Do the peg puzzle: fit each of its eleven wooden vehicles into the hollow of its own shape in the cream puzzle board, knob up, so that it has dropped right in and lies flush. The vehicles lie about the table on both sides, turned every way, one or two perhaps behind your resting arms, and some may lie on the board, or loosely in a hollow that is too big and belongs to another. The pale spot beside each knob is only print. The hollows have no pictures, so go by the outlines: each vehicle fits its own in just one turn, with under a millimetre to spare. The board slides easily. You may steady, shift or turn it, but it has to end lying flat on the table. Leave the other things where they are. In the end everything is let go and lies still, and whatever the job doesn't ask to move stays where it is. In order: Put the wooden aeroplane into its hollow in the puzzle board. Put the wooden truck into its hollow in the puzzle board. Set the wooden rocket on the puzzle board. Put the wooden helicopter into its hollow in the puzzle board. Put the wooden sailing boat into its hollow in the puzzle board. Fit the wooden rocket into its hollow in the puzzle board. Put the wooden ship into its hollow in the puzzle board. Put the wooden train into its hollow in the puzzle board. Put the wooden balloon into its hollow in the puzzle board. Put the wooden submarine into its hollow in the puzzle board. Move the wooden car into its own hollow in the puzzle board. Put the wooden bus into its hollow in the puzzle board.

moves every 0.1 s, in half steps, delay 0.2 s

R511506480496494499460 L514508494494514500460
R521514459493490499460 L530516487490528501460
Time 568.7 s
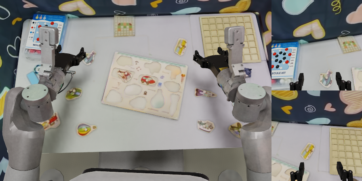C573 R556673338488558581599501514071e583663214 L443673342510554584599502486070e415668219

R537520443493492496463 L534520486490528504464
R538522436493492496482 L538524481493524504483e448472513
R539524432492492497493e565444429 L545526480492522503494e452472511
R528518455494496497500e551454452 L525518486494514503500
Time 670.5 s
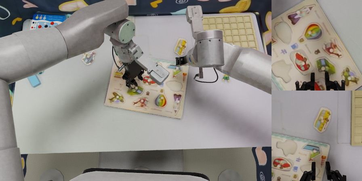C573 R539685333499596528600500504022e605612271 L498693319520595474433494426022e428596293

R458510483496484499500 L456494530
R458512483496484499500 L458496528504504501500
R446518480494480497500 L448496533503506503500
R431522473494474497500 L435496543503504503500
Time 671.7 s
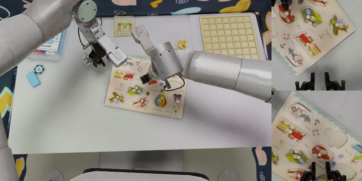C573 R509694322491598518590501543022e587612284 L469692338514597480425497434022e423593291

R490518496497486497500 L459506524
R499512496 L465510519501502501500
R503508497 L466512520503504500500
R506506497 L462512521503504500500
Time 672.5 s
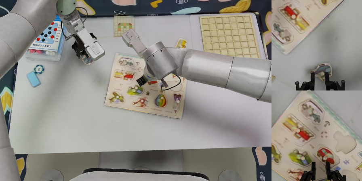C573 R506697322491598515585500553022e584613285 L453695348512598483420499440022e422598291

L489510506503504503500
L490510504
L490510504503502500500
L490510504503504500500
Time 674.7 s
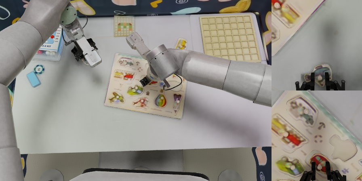C573 R509706324491599515585500553021e583617284 L450706349510599486418500443021e424604292

R496500499500500500495 L504502499500498497495
R497500500501500501495 L501500499499500499495
R497500500501500501495 L500500500499500499495
R499500499499500501495 L499500501500500500495
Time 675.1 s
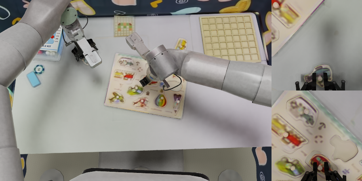C573 R508706324491598515585500553015e583618284 L450706349510599486417500444015e424606292

R500500500500500500495 L503500500500500500495
R499500501500500500495 L501500499500500500495
R499498501500500500495 L500500500500500500495
R499498501500500500495 L499498501500500500495
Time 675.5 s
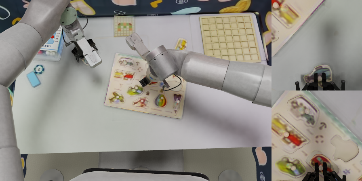C573 R508706324491598515585500553009e583618284 L450706349510598485418500443009e424606292

R499500501500500500495 L499498501500500500495
R499500501500500500508 L500500500500500500508
hold
hold
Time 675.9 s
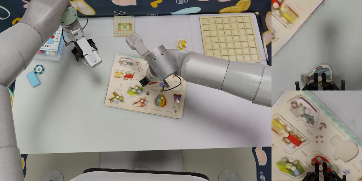C573 R508706324491599515585500553009e583618284 L450706349510598485418500443009e424606292

hold
R500482500500500500490
R500464500
R500462503501482501492
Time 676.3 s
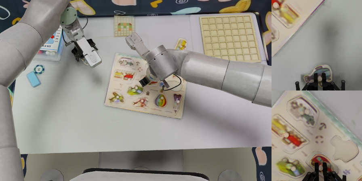C573 R508706324491599514585500553009e583617284 L450706349510598485418500443009e424606292

R501470504501466501492
R507484501501462501492
R507490501500464503492
R510492499500464503492e513470501
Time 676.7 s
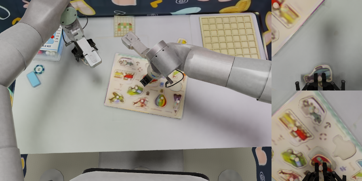C573 R508701324488598513575500567009e585614284 L450706349510598485417500443009e424606292

R510488499500464503492e509454506
R517484503501462499492
R517484503501462499492
R518488501500462500492
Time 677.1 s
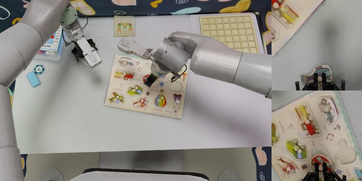C573 R509699323483598509553502585009e587609285 L450706349510598485417500444009e424606292

R518488501500462500492e492426509
R521488504501462499492e489428509
R520486508504460499492
R518488504503460500492
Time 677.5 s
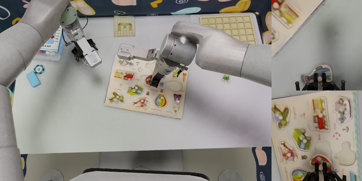C573 R511697322480598502528503596009e586598286 L450706349510598485417500443009e424606292

R518492501500460500492
R518494501500462500492
R518494501500462500492
R518496499500462500492
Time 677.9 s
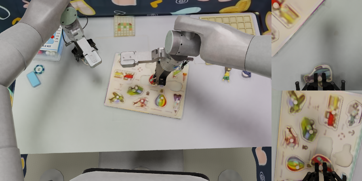C573 R514695322479598497498503600009e584590286 L450706349510598485418500443009e424606292

R518498501500462500492
R518498499500460500492
R518498499500460500492
R518500499499462499492e500508500
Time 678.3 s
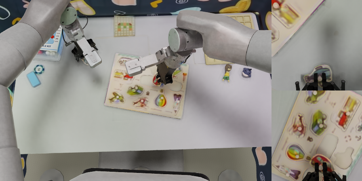C573 R517694321480598491470503595009e583586287 L450706349510598485418500443009e424606292

R518502499499462499492e501514501
R511502497499462501492
R514502497499462501492
R517504497497462500492
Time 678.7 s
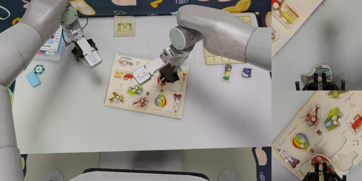C573 R521694321484598485444503583009e582587287 L450706349510598485418500443009e424606292

R520504497499462499492
R517506497499462499492
R517506494497460500492e494512503
R517506497499460499492e496514504
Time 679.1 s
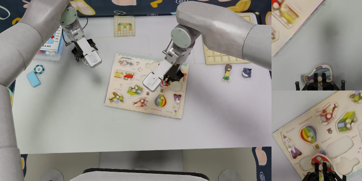C573 R524694320489597481423504564009e580587288 L450706349510598485418500443009e424606292

R513506496499462501492
R510506496499462501492
R513506496497460500492
R513508496499460499492
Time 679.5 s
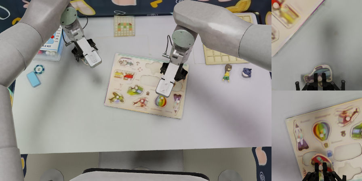C573 R528695320495597478408505539009e579589288 L450706349510598485418500443009e424606292

R516510496499462499492
R514510494497462500492
R516510496499460499492
R514512494499460499492
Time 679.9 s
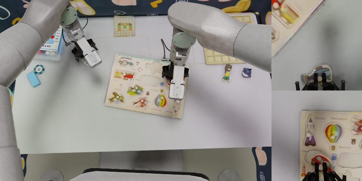C573 R530696319502597476401505511009e577589289 L450706349510598485418500443009e424606292

R513512493499462499492
R511512494499462499492
R506510494497460500492
R500508494497460500492
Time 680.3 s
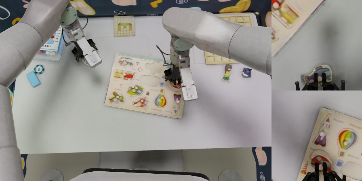C573 R534698319510597478402507483009e575591290 L450706349510598485418500443009e424606292

R499508496497462500492
R497512494497478500492
R494516494499494501492
R497516497
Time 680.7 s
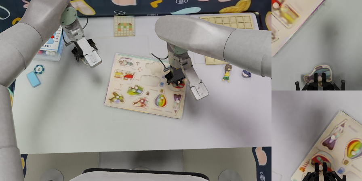C573 R535700319517597481410507457009e574593290 L450706349510598485418500443009e424606292

R497516497
R499512499
R499506499
hold
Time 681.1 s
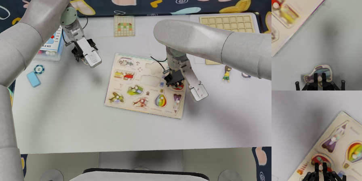C573 R535703319517597481410507456009e574595290 L450706349510598485418500443009e424606292

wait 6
R496506504500502500508
R492510509
R493512504
R497510500
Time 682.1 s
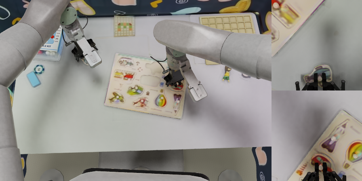C573 R534704319517597481410507457009e573597290 L450706349510598485418500443009e424606292

R499506499
R494504500e486492503
R493502501e483490503
R499500504
